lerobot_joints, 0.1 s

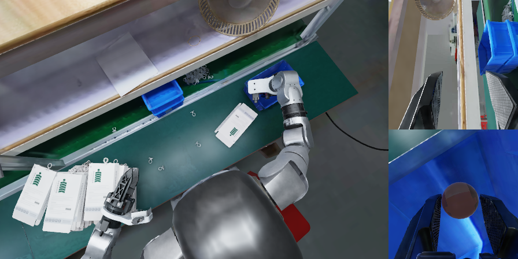R joints -18 -50 -15 29 -41 0 72, 251 -391 37, 27 -8 -96, 86 -42 28, 36. L joints 28 46 37 -23 24 -62 -10, 184 143 235, 63 -78 -1, 1 1 -100, 41. Camera 112 7 717, 19 -11 -97, -50 -87 0
{"right_j1.pos": -18.5, "right_j2.pos": -50.1, "right_j3.pos": -14.6, "right_j4.pos": 28.8, "right_j5.pos": -41.4, "right_j6.pos": 0.1, "right_j7.pos": 71.6, "right_grip.pos": 44, "left_j1.pos": 27.6, "left_j2.pos": 46.3, "left_j3.pos": 37.0, "left_j4.pos": -23.1, "left_j5.pos": 24.0, "left_j6.pos": -62.4, "left_j7.pos": -10.3, "left_grip.pos": 50}

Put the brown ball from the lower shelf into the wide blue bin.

{"right_j1.pos": -18.3, "right_j2.pos": -50.9, "right_j3.pos": -14.7, "right_j4.pos": 29.8, "right_j5.pos": -42.1, "right_j6.pos": 0.2, "right_j7.pos": 70.7, "right_grip.pos": 26, "left_j1.pos": 28.1, "left_j2.pos": 46.5, "left_j3.pos": 37.1, "left_j4.pos": -23.0, "left_j5.pos": 23.4, "left_j6.pos": -62.0, "left_j7.pos": -10.4, "left_grip.pos": 49}
